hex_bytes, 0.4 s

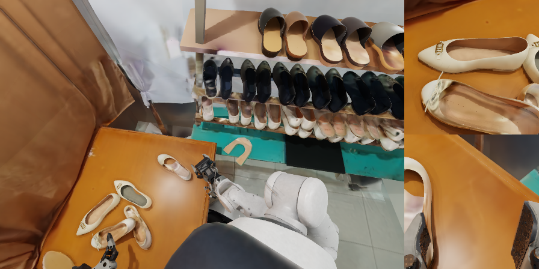R -20 827 233, -62 29 73, 76 0 65, 71. L -398 743 -122, -72 24 65, 66 -2 75, 120. Camera 953, 0 91 42, 100 0 0

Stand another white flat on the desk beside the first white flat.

A61BF99E43DE84291B67A800800800800800800000
